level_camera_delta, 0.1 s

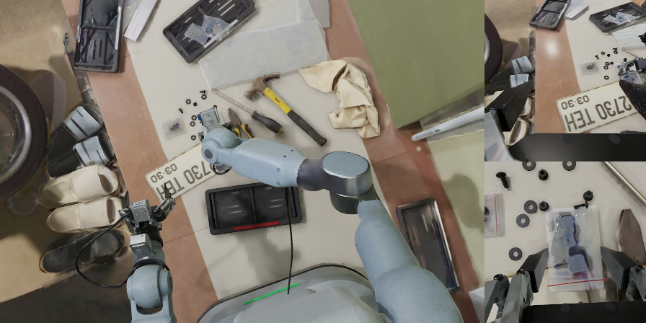R -104 1421 248, -11 94 32, 94 -1 34, 66. L -276 1212 53, -18 58 79, 97 0 23, 101. Camera 1435, -1 99 10, 100 1 0

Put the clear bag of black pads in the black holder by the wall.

R502469493500500501493
